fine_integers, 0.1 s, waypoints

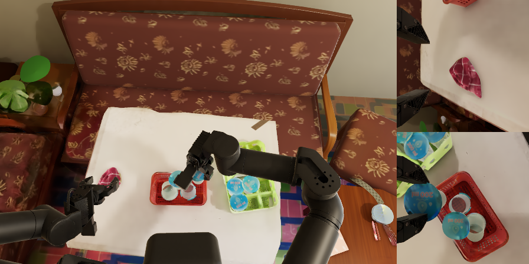R 416 -16 158, 0 2 -100, 50 87 1, 54. L 370 339 142, 64 3 -77, -4 100 1, 85. Camera 58 -40 1220, 45 3 -90, 6 -100 0
41632,-1595,15820,-8090,-30348,-243,5370,37034,33947,14190,-450,24420,312,8464

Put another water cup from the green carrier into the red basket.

41736,-1916,11345,-7954,-30385,9,4236,37094,33938,14189,-472,24418,302,8468
